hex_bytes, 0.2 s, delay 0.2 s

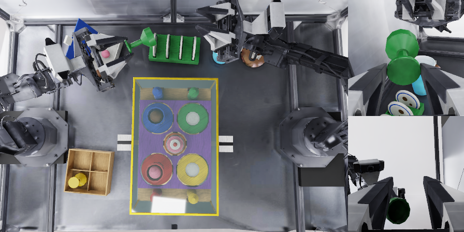R 57 516 264, -83 -56 1, 1 1 100, 32. L -120 561 216, 91 1 40, 40 10 -91, 35. Camera 865, -1 100 9, 100 1 0

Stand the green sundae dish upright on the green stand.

8058017FF8008008007148177FBA1B643A746CF967
